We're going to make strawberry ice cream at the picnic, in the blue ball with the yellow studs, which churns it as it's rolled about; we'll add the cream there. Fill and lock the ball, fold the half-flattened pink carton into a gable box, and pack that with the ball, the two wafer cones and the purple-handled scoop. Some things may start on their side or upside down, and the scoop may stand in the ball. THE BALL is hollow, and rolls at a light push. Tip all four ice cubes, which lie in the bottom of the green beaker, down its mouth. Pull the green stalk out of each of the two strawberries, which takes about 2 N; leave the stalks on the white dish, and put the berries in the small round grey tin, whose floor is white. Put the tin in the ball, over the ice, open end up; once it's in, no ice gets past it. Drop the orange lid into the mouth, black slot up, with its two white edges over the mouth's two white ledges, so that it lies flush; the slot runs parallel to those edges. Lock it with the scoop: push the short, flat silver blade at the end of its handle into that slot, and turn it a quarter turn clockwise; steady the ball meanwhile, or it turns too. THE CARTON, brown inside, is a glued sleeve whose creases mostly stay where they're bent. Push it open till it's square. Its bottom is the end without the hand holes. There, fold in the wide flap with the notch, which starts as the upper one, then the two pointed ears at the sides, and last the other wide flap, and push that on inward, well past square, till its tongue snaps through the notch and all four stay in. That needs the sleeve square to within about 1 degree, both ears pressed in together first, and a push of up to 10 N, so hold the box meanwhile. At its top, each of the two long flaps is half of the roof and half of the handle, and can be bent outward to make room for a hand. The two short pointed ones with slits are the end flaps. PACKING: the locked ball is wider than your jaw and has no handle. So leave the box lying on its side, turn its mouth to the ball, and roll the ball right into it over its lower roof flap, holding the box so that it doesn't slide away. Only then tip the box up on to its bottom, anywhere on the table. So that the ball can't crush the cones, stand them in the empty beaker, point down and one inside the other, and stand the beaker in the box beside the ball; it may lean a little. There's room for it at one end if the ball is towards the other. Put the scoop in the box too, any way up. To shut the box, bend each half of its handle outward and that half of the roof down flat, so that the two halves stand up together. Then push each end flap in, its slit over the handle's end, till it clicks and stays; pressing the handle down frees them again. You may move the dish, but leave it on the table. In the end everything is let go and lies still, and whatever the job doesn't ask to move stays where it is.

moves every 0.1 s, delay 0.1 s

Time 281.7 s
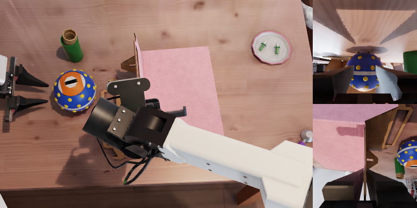C567 R492679321504575566401512493003 L432711341589546505494501600041

R491501502500504502498
R492501501500503502498
R492502501
R494502501
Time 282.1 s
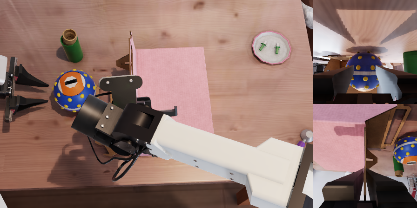C567 R488679322504575566400509496003 L432711341589546505494501600041

R494502500
R493502500500501501498
R492501500
R494502500500501502498
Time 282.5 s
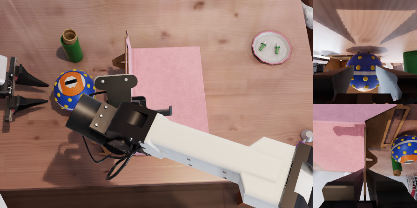C567 R486679323504575566400508497003 L432711341589546505494501600041

R497502500
R498502500
R498502499
R498502499
R498502499
R498502499
R498502499
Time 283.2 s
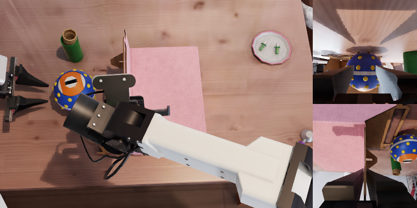C567 R485679323503575566400507497003 L432711341589546505494501600041

R499502499
hold
hold
hold
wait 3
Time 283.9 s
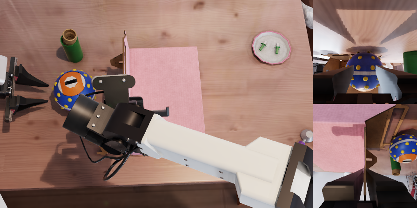C567 R484679323503575566400506498003 L432711341589546505494501600041

L507500500
L515500500500499500500
L519500502
L517500503
L515501503
